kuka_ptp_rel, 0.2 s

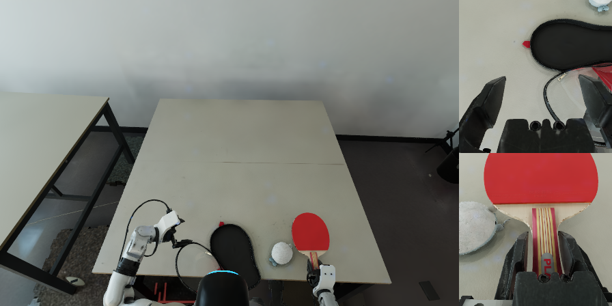R joints 32 -70 18 1 70 -34 4, 229 -336 55, 95 0 -31, -1 -100 -2, 35. L joints -35 79 -16 -2 -50 36 -61, 301 163 169, 36 -73 -59, -89 -45 2, 84. Camera -73 -16 1034, 67 1 -74, 1 -100 -1

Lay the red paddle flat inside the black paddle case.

R: PTP_REL {A1 -0.92, A2 -0.59, A3 -0.02, A4 -3.77, A5 -3.30, A6 0.16, A7 -0.92}
R: GRIP(0.0)
L: GRIP(83.7)
